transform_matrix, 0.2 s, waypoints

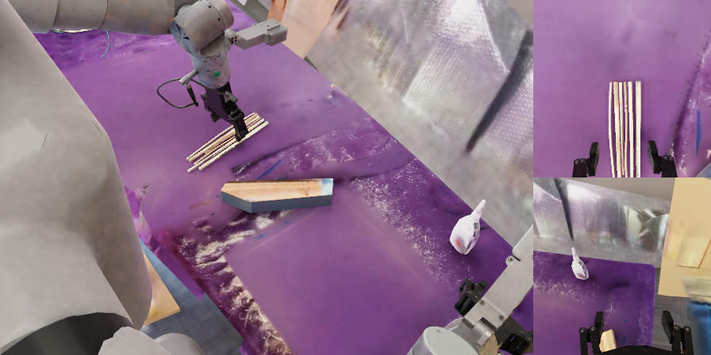R 457 -223 211, 80 12 -59, 14 -99 -2, 70. L 444 357 42, 15 2 -99, 11 -99 0, 60. Camera 10 -340 940, 37 49 -79, 80 -60 0
right matrix: 0.586 0.137 0.799 0.457 0.067 -0.990 0.122 -0.223 0.808 -0.018 -0.589 0.211; gripper: 0.070
left matrix: 0.982 0.111 0.151 0.444 0.109 -0.994 0.021 0.357 0.153 -0.005 -0.988 0.042; gripper: 0.060

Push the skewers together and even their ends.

left matrix: 0.982 0.111 0.153 0.444 0.111 -0.994 0.012 0.355 0.154 0.006 -0.988 0.038; gripper: 0.056
